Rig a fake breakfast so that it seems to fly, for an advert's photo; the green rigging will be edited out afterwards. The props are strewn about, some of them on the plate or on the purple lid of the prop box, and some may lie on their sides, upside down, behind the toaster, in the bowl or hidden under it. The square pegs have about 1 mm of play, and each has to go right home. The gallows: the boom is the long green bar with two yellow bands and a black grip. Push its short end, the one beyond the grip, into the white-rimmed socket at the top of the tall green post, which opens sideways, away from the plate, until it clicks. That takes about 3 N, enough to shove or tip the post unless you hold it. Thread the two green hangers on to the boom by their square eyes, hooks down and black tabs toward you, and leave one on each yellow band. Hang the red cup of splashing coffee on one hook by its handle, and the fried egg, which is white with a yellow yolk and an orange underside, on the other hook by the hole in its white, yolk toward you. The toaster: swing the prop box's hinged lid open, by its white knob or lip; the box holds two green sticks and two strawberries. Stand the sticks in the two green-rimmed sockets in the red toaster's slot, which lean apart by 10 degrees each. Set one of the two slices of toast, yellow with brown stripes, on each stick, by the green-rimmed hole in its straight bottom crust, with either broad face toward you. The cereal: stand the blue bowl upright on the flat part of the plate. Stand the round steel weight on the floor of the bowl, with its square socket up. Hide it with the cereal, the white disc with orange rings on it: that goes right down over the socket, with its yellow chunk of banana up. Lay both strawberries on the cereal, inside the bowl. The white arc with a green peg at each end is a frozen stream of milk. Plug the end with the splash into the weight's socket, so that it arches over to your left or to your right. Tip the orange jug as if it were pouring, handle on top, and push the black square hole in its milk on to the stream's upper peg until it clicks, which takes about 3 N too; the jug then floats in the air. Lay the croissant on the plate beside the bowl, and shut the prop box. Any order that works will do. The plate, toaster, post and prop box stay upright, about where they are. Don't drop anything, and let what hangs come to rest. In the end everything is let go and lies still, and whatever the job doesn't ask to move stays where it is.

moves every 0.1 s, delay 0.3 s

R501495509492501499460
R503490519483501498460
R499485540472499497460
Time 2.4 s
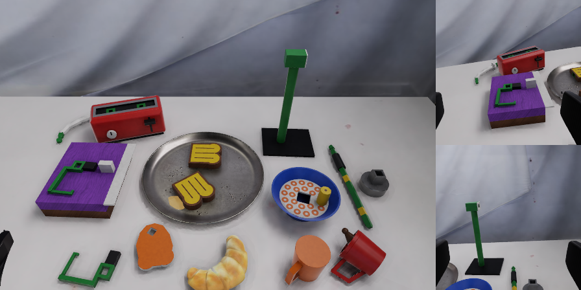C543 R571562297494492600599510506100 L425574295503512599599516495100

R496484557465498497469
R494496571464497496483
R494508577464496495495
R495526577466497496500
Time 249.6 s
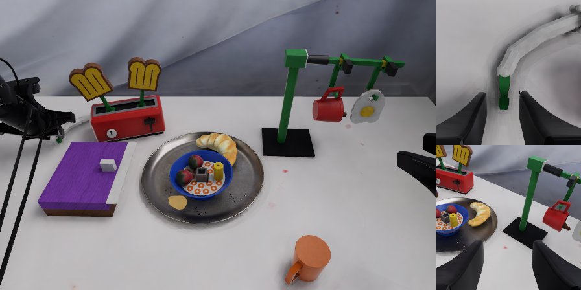C543 R559564316452533582584490553041 L398618388499586551599492515027

L501505507
L501505507
L501504507
L501502506
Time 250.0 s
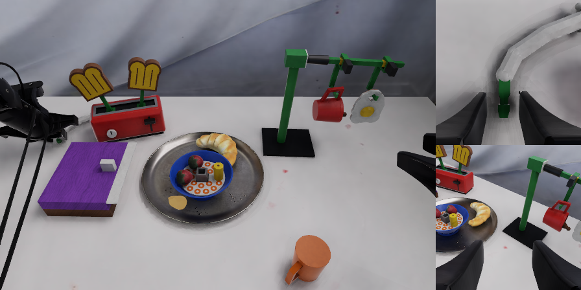C543 R559564316452533582584490553041 L398621389499586551598492515027

L501499504
L500498504
L501498504
L501497504
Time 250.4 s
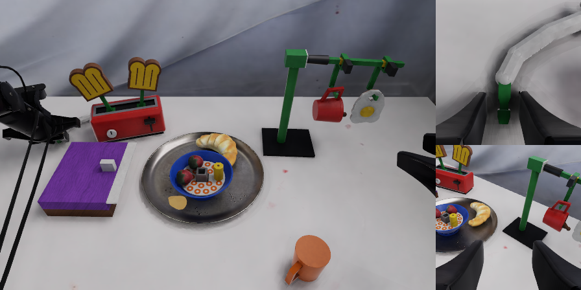C543 R559564316452533582584490553041 L398623390499586551598492515027

L501498503
hold
hold
hold
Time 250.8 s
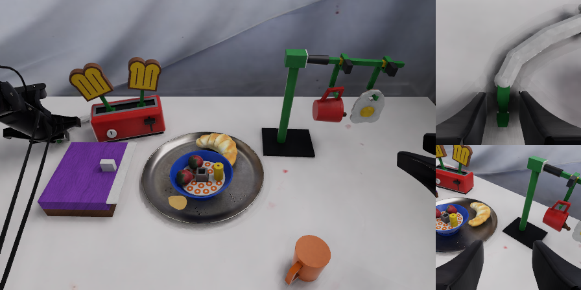C543 R559564316452533582584490553041 L398623390499585552599492515027

hold
hold
L500500499500500500473
L500500499500500500473
L500500499500500500487
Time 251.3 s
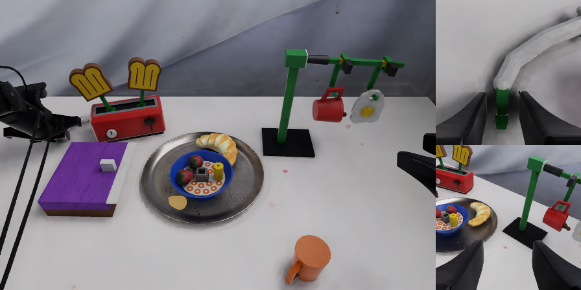C543 R559564316452533582584490553041 L398623391499585553599492515027

L500500499499500500492
L494486499499500501492
L487471498500500501492
L481460496
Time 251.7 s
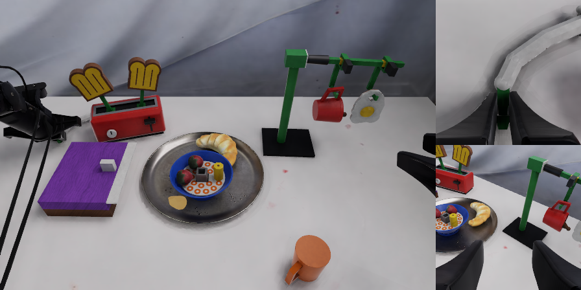C543 R559564316452533582584490553041 L398623391498585553599492515009

L476453495
L474451494
L475453492
L488443492503503504492
